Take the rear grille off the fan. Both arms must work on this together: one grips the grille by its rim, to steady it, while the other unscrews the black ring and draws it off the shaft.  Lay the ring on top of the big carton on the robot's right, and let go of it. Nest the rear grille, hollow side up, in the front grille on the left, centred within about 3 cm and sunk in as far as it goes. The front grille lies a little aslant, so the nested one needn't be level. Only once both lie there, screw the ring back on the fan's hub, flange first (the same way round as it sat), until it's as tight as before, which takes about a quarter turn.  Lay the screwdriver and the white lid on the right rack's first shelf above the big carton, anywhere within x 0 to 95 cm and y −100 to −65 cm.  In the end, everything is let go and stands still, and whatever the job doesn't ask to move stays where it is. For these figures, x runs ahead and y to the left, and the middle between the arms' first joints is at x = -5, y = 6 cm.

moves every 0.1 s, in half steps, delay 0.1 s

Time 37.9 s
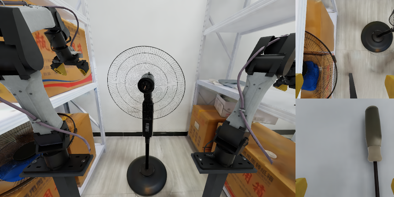C519 R692536382569572512513504401093 L405519394497588547600501504094

R432468506497508488500
R432468502498508486500
R425478499497508488500
R408482503495508489500
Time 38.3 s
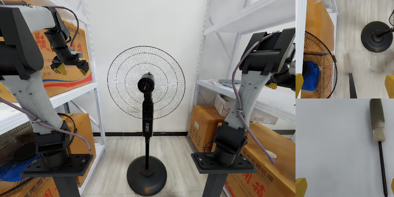C519 R681534385571569510513502401093 L405519394497588547600501504094

R432480500497508488500
R431484494499508488500
R426494490497508488500
R409496496496506486500
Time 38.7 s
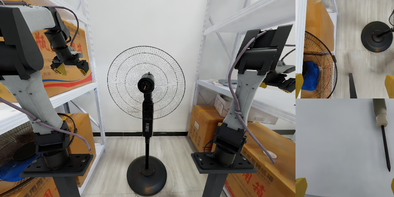C519 R669534388573567509513499401093 L405519394497588547600501504094

R433488496498506486500
R439498491500508486500
R434512489498510486500
R419526493496508486500
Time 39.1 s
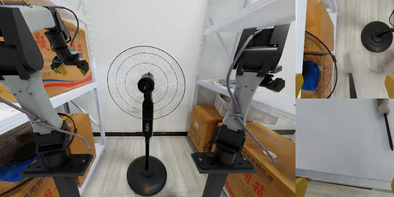C519 R658535390576564509514497401093 L405519394497588547600501504094

R441512491499508488500
R454522485500510486500
R458538485500510486500
R447558490499506488500
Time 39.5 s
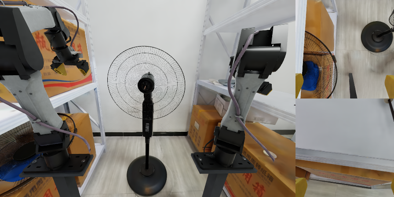C519 R649540393579560508513496401093 L405519394497588547600501504094

R462540486499506490500
R476544485499508490500
R486552485501510488500
R482574488497508490500
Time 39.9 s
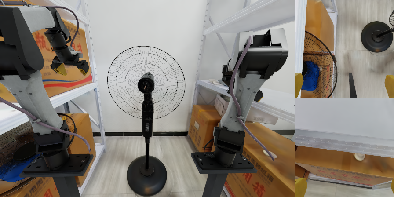C519 R645549394581558508512496401093 L405519394497588547600501504094

R484562486493508495500
R492570485491508495500
R501574488495508495500
R502592486491506495500
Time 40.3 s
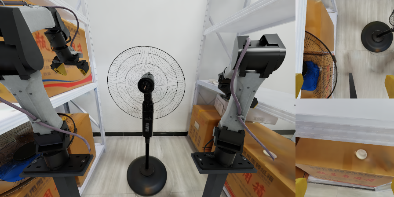C519 R644558395583556507510497401093 L405519394497588547600501504094

R498574480490506497500
R499572476490506499500
R505572477492506497500
R509590475492506497500
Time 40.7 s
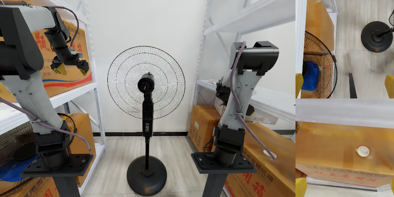C519 R645570397584555506509497400093 L405519394497588547600501504094

R503574470488506499500
R508572463486506500500
R516572466492508497500
R520590461490508497500
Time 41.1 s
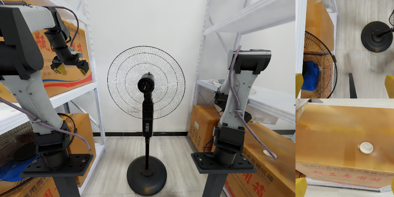C519 R648582397584554506508499400093 L405519394497588547600501504094

R509574459486506500500
R513568456486504502500
R521566459490504499500
R527582455490504501500
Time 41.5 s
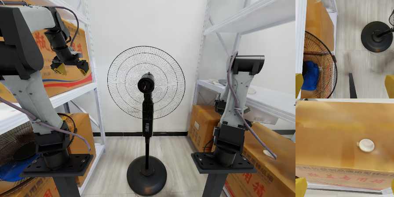C519 R652593395585552503505499400093 L405519394497588547600501504094

R511572456486502504500
R517564458486502504500
R532558460492502501500
R545568455492502501500
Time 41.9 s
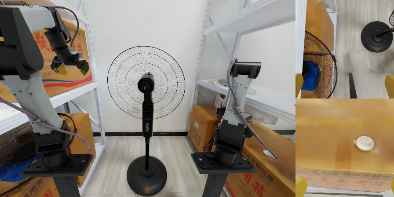C519 R657604391585552501502498400093 L405519394497588547600501504094

R532550464492500503500
R537540474494498501500
R550532478500498496500
R559540471
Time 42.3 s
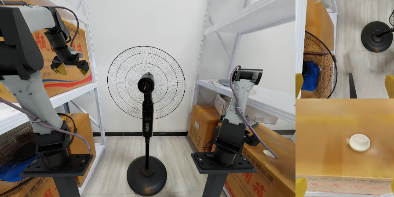C519 R664612387586551500501499400093 L405519394497588547600501504094

R541538469494498501500
R533530476
R530522482498496498500
R530520478
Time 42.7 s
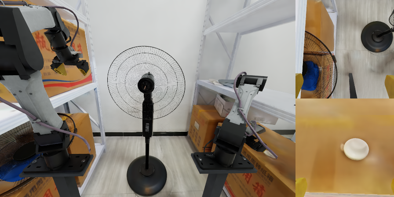C519 R672617383586551500500499400093 L405519394497588547600501504094

R524518477498498498500
R520514482
R516512484
R513510486
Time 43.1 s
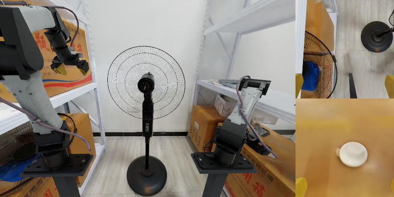C519 R676620381587550500501499400093 L405519394497588547600501504094

R513508486
R513508486498500498500
R512510484
R508508485
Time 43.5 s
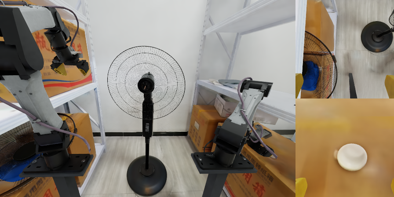C519 R678622380587549501501500400093 L405519394497588547600501504094

R503504488
R501500490
R499498492
R501498492
R499498492
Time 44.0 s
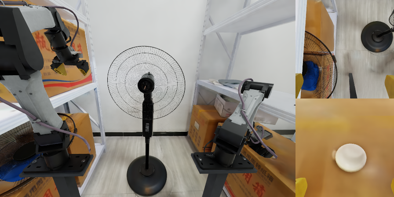C519 R678622379587550501501499400093 L405519394497588547600501504094

R499500490
R497500492
R497502494
R495502495
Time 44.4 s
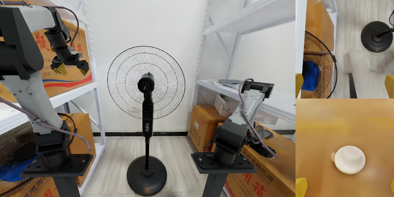C519 R679622379587549500501499400093 L405519394497588547600501504094

R495502495
R495502495
R498500498
R498500500
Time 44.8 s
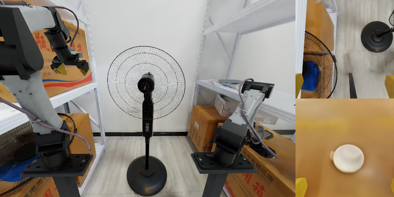C519 R678622378587549500501498400093 L405519394497588547600501504094

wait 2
R522516501
R547532503
R565546503
R569552502
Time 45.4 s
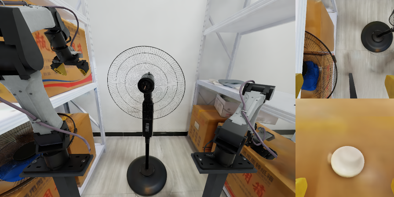C519 R684626378587549499499498400093 L405519394497588547600501504094

R555544506
R543536509
R533530510
R531526510
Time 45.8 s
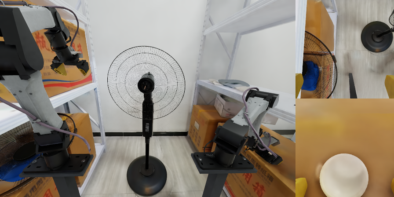C519 R691633377587549499499498400093 L405519394497588547600501504094

R521520508
R511516505
R502516504
R500516504
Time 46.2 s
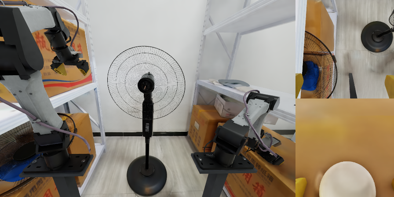C519 R694634378588548499500499400093 L405519394497588547600501504094

R500514504
R498514502
R496514500
R494514499
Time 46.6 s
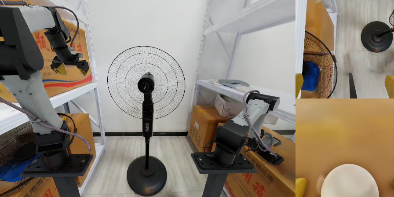C519 R695634378588548500500500400093 L405519394497588547600501504094

R494512497498498504460
R494512497498498504460
R491512495498500504478
R491512493498500502495
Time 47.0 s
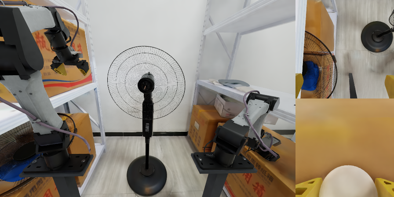C519 R695634379588548501501500400056 L405519394497588547600501504094

R491512493498502502495
R491512493498502504495
R487498491498502504505
R485480494
R469466494
R459450497
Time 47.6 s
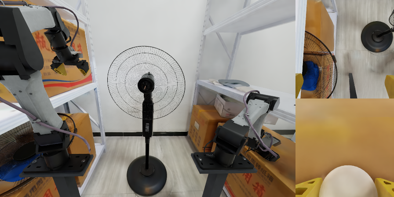C519 R693634378587550501502499400056 L405519394497588547600501504094

R472452501
R491456507503502494500
R502458516507502491500
R504458518507502491500
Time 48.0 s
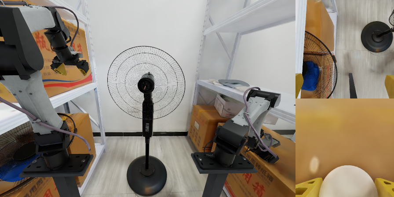C519 R688633375585553499501496400056 L405519394497588547600501504094

R506458519507502491500
R506458519505502491500
R510458519507500489500
R514460516507500489500
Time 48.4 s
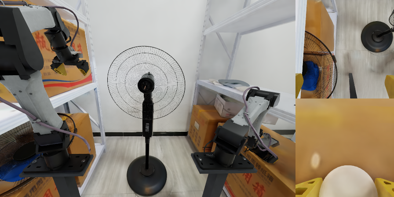C519 R687633376585553499502496400056 L405519394497588547600501504094

R518464512507502489500
R515472508505502491500
R511482505504502496500
R506492503
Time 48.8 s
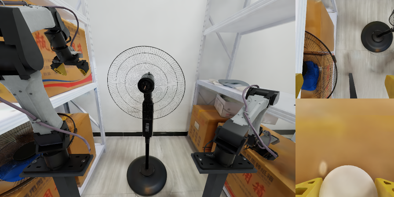C519 R688629377587550500501498400056 L405519394497588547600501504094

R504496502
R504498502
R504498502
R504500502
hold
R504498502
hold
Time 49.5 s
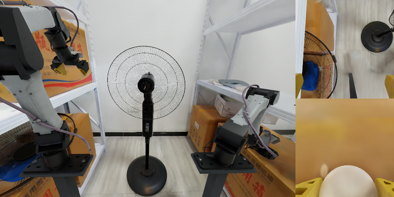C519 R689628377587550500500499400056 L405519394497588547600501504094

hold
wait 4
R475486511500496502500
R450472520498492504500
R427464529497490506500
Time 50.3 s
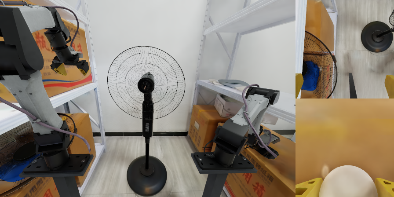C519 R687626379587550501502499400056 L405519394497588547600501504094

R438478521497492506500
R435482512497494506500
R426482505495494509500
R414476508495492509500
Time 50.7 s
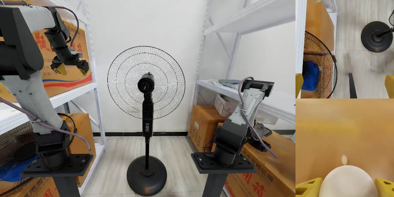C519 R677620383585552506508498400056 L405519394497588547600501504094

R435480510497492506500
R423468511497490506500
R403458511495488509500
R389432519499484506500
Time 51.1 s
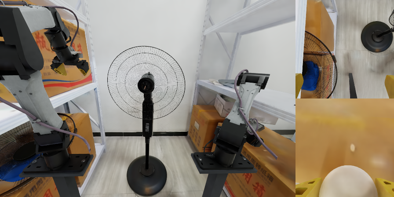C519 R665612387583555511515496401056 L405519394497588547600501504094

R396414524502482502500
R413402516504484500500
R427398513504484498500
R441390511506484497500
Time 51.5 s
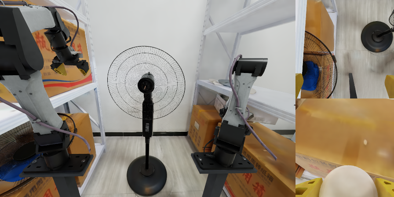C519 R651596393581555521526498403056 L405519394497588547600501504094

R447388510505482495500
R453388508507482495500
R453392510505482495500
R459392511505482495500
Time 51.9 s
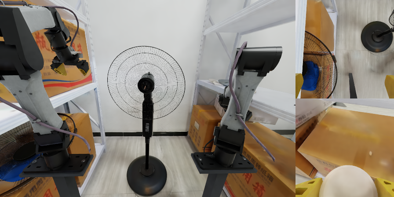C519 R642571394581550531535503406056 L405519394497588547600501504094

R468378522507480493500
R489364525511484491500
R501362524509486489500
R533378520505490491500
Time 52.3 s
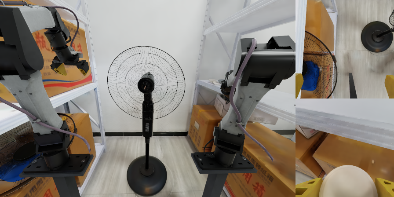C519 R639548396581545539541506409056 L405519394497588547600501504094

R560392517501494494500
R580428515498498496500
R584464516494500501500
R585496518489500505500
